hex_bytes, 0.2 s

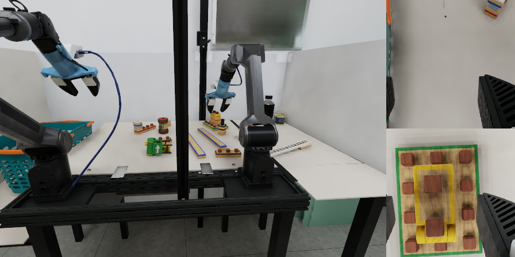R 128 221 1014, -15 91 39, 93 0 36, 59. L -387 83 681, 1 75 66, 100 -1 -1, 59. Camera 318, 0 31 95, 100 0 0

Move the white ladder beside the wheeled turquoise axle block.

7288B870178D8189135FC8008008008008008005EA
